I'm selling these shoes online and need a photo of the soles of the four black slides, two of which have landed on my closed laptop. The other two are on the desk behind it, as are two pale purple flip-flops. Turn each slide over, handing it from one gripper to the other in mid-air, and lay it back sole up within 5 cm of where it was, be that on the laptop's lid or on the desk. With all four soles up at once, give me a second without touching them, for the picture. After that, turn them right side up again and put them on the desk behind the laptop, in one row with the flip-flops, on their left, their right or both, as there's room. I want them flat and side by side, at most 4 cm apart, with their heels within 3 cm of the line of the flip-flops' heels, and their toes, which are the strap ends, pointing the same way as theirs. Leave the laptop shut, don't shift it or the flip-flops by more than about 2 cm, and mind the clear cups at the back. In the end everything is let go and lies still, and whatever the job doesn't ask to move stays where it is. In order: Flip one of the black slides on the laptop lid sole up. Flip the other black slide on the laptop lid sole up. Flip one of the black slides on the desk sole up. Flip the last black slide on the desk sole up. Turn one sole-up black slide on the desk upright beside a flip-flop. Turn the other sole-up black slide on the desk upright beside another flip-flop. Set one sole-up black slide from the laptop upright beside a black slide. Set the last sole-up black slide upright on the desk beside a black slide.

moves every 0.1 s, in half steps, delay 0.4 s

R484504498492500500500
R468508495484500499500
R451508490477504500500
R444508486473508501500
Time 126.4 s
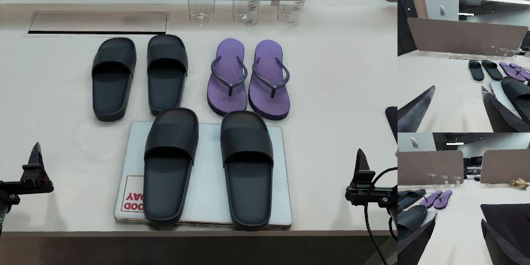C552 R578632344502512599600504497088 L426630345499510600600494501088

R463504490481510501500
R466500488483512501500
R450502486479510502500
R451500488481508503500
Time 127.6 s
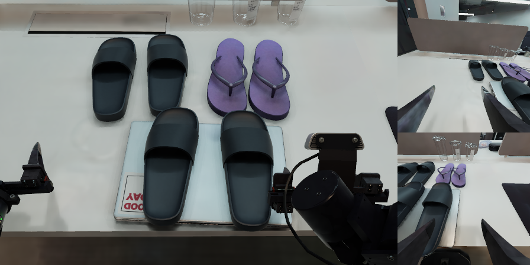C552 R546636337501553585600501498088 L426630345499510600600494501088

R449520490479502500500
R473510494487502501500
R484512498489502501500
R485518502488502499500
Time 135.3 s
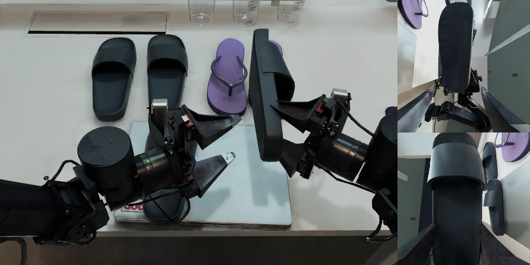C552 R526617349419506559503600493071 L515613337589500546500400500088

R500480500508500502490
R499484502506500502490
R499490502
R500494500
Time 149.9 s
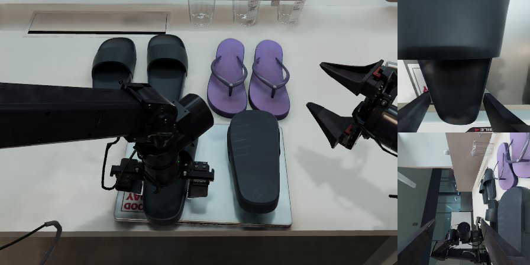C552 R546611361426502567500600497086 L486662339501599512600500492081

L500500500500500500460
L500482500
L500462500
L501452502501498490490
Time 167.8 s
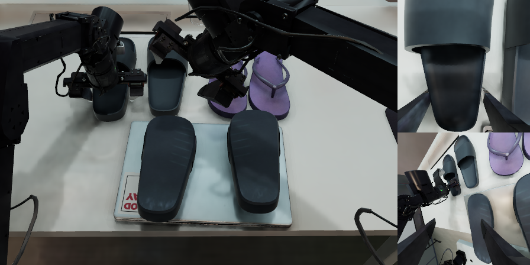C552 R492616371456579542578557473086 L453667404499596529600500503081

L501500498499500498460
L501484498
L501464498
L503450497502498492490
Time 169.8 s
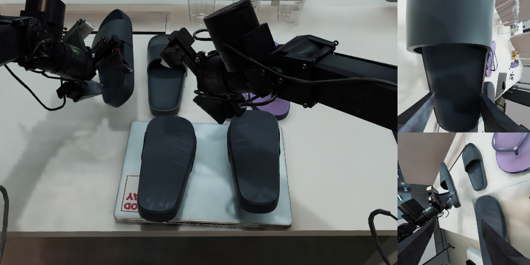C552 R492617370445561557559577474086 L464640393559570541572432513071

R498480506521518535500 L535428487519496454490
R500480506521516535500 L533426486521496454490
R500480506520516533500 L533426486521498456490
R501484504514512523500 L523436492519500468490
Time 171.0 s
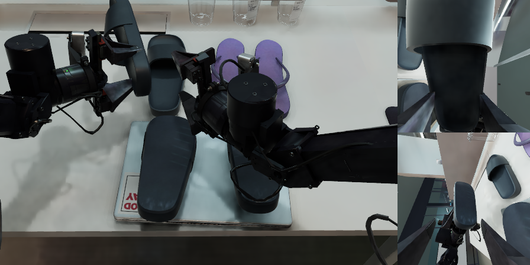C552 R491615372443512581510599493086 L476620385582515556512401508071

R500498500506506510500 L507462498515496485490
R500498500505504505500 L504470499513498491490
L502474501512498495490
L500478500513498497490
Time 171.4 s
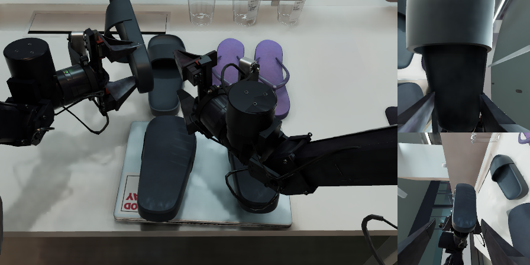C552 R491614372445505583504600496086 L478616384582507557505400506071

L500478500513498499490
R501504498 L502478501511500499490
L501480502511500499490
L501480502511500499490
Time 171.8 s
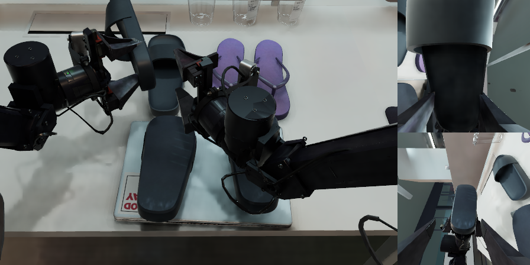C552 R491614372446501584500600498086 L478615384581503558500400505071

L500484500508500500490
L500492500
hold
hold
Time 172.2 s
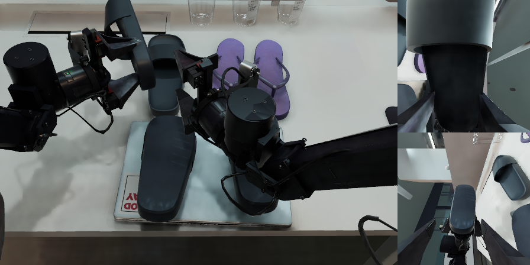C552 R491614372447501585500600498086 L478614384581501558499400503071

hold
hold
hold
hold
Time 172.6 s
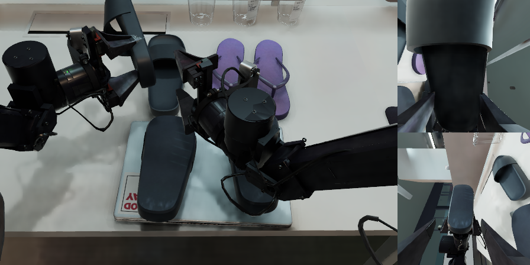C552 R491614372447501585500600499086 L478613384581500558500400501071

hold
R476502506496498499500
R457502511495496496500
R458504509493496496500
R466504509
R470504510
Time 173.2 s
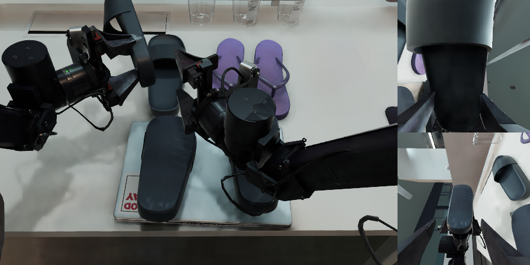C552 R491614372447501585501600499086 L478612384581500558500400500071

R474502509
R479500509
R481500507
R484500506
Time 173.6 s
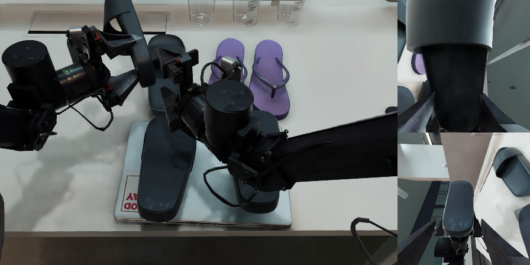C552 R483615374445505584503600496086 L478612384581500558500400500071

R488500505
R490500506
R488500507
R486500504
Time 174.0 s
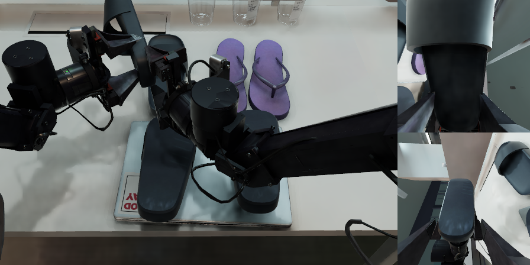C552 R479615375445505584503600496086 L478612384581500558500400500071

R493500502498500501460
R498498501498500501460
R499500502498500499460
R499504502498500499460
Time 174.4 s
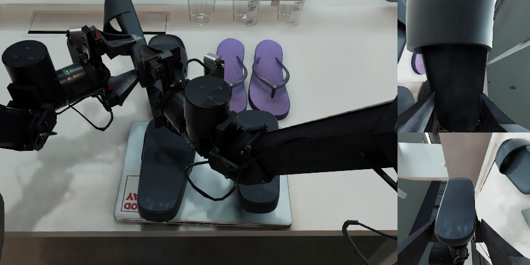C552 R477615376445505584503600496086 L478612384581500558500400500071

R499504502498500499460
R499504502498500499460
R500504500
hold
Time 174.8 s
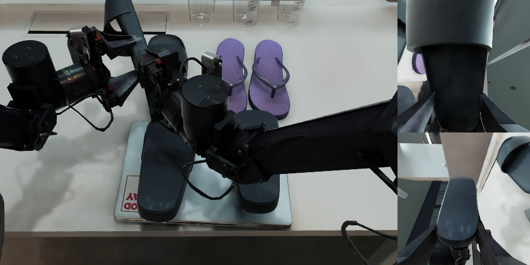C552 R476614376445504584502600496064 L478613384581500558500400501071

R500504500
hold
hold
hold
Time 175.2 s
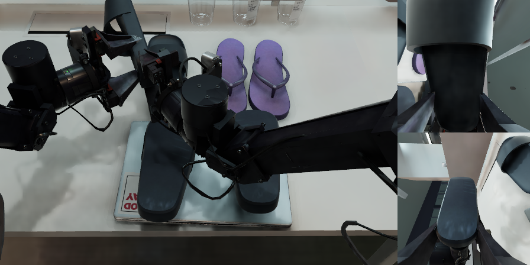C552 R476614376445504584502600496064 L478613384581500558500400501071

hold
L500498500501500498518
L500498500501500498518
L500498500500500500515
L499506502
L499508502
L499506502
L499504502
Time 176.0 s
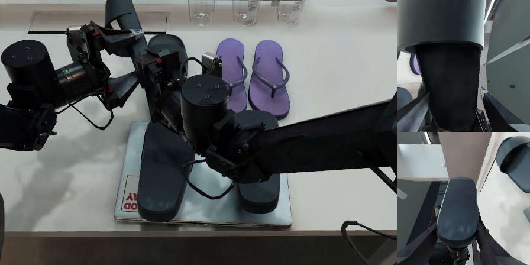C552 R477615376446505584502600495064 L478611383582499558499400498087

R505496504 L485506494
R511496505 L473508486
R524500517503500490490 L453510474
R539500532505504481490 L440512469
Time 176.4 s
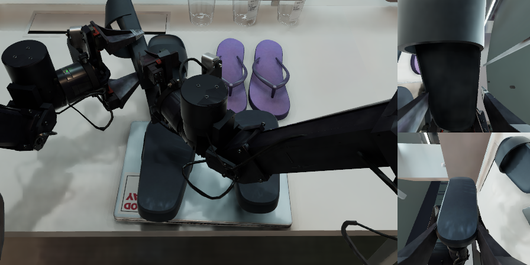C552 R477615376445506584502600495064 L478612383582499558500400500088

R532504540508506473490 L431508472502494499500
R508496531510502474490 L430516474496492499500
R490480522514498479490 L439520481492492500500
R483484522514496479490 L439514495492488500500
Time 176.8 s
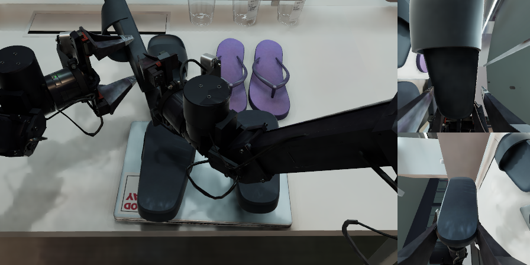C552 R478618377443509582507600494064 L472613381581499559500400500088

R483490524513498477490 L436512507492484498500
R482490520512500479490 L439512510490484497500
R482488520512500479490 L439508516490482497500
R480488519513500477490 L438504522490480497500
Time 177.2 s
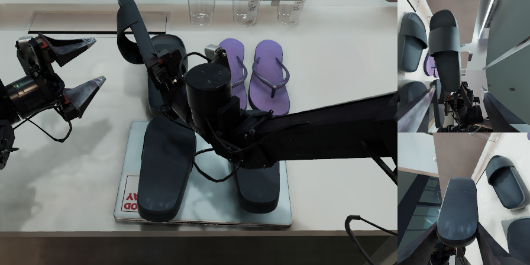C552 R480622382447518583526596496064 L458611378576497565500400496088

R480486519512500479490 L441504525490480497500
R478488519513502477490 L440506527491480495500
R478488519513502477490 L437504530491480495500
R481488517512502479490 L439506531489480495500
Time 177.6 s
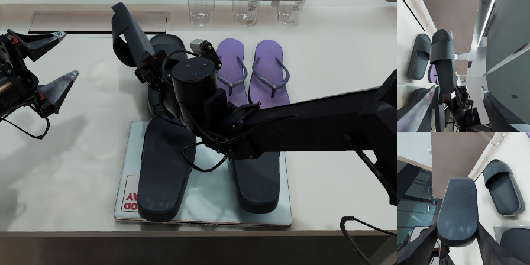C552 R477626386449525582543590499064 L446610381567497574501400495088

R478490519514500473490 L440508529489476495500
R473494521516500467490 L439512526489472495500
R469498522514500465490 L448514521489474495500
R469500520515502463490 L463518514491478495500
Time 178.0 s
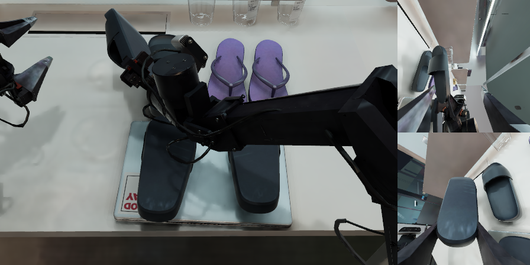C552 R473629388453531582559581503064 L434606387556496583501400494088

R472500519515502463490 L481520507491488495500
R474500520515502463490 L493518502493496496500
R474502520515502463490 L501520498493500496500
R476504520515502463490 L501518498492500498500
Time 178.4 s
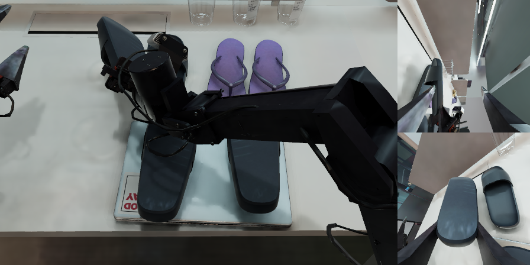C552 R467634391459538583576565508064 L423605392541496591501400496088

R476506518515502461490 L501518498492500498500
R478506519515502461490 L502520499490502497500
R483506516515504463490 L502518499492502498500
R485508515515504463490 L501512498
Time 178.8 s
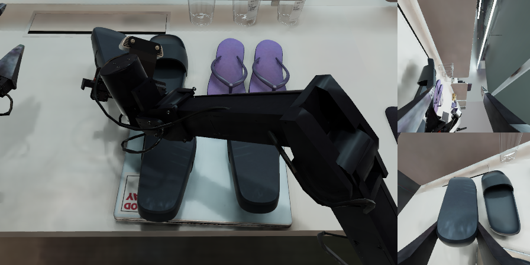C552 R462639393468543584590542513064 L421605393537496593501400496088

R490512514515504469490 L501506498
R494514513514504473490 L502504501
R499508512510504486490
R504510509507504496490
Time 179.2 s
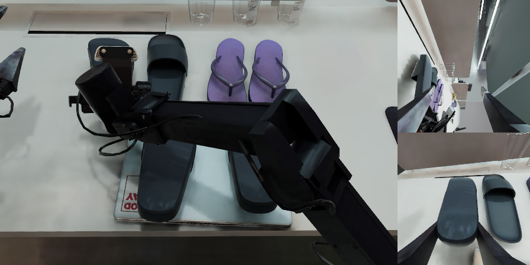C552 R457646395478546586597515517064 L421606393537499593500400499088

R506508508
R506508508
R507506506
R505506504
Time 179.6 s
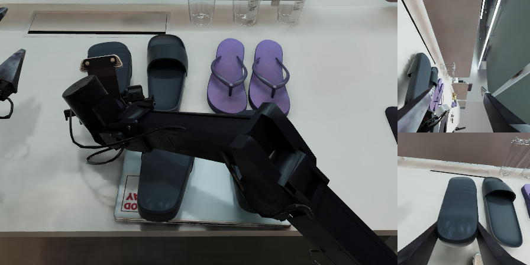C552 R454651395484544588598500518064 L421607393538500593500400500088

R505504504
R507504504
R507504504
R507506504
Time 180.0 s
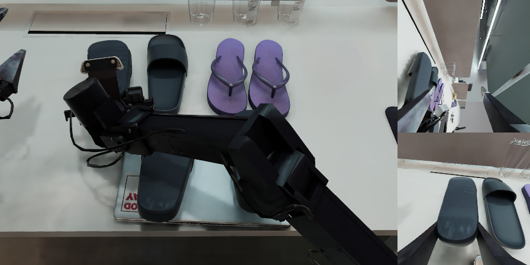C552 R454651396484542589598500518064 L421607393538500593500400500088

R505504504
R503504503
R504504501498502499525
R504504501498502499525
R504502501498500499520
R498488501
R492482500503500505500
R490482497
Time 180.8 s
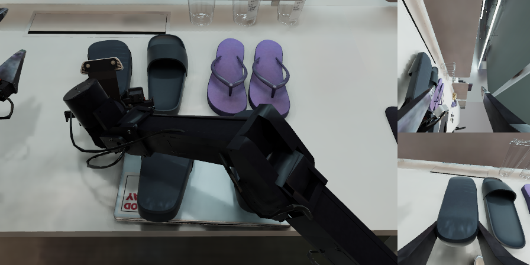C552 R455653396485543589599499517075 L421607393538500593500400500088

R494484498
R500480494
R503468490
R504450478
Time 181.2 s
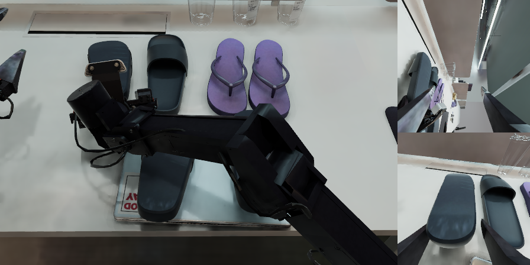C552 R456654396486544589599498516086 L421607393538500593500400500088

R506444471
R533452472490504497500
R558462479482506497500
R549482489485506496500
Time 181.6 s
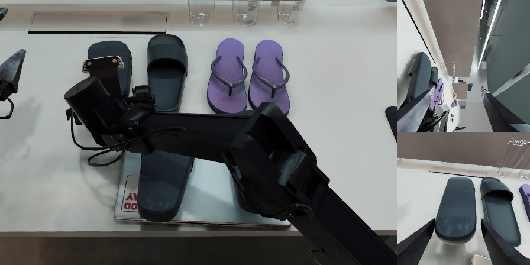C552 R456649395485543589599500517086 L421607393538500593500400500088

R551508502478506496500
R565530506468508495500
R557528504472506496500
R558528508472508496500
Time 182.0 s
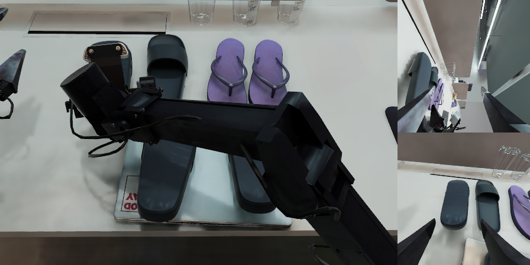C552 R461639390487547587599500515086 L421607393538500593500400500088

R554534509472508496500
R548536505472508496500
R540534507474508497500
R527536506476506497500
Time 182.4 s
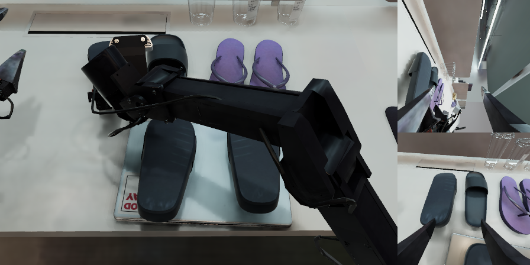C552 R471641392493560580600501509086 L421607393538500593500400500088

R522542502476504495500
R519538499480502496500
R517530499484502498500
R513522499488502497500
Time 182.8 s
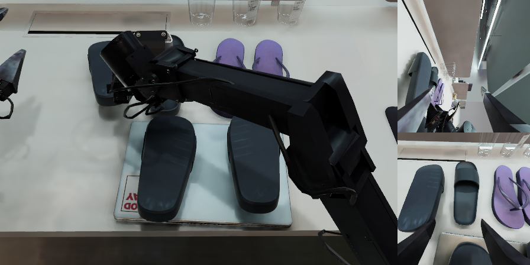C552 R479645395497571570600501503086 L421607393538500593500400500088

R508522500487504496500
R506526500485504496500
R509532498480504496500
R511530497483502495500
